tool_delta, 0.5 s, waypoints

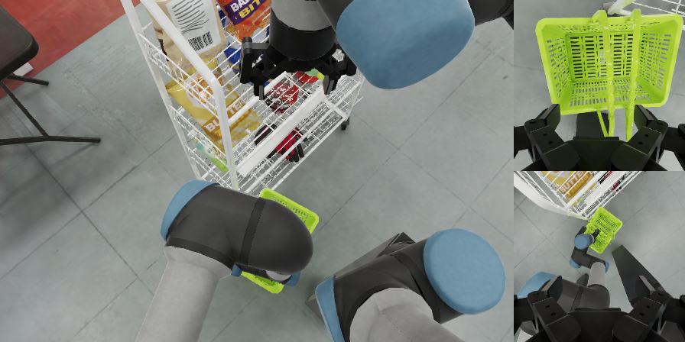R 49 458 300, 0 100 -1, 100 0 9, 85. L 7 1266 258, 19 98 -2, 55 -8 83, 85. Camera 1652, 0 93 36, 100 1 0

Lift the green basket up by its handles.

R500500500 L493545509499499495500
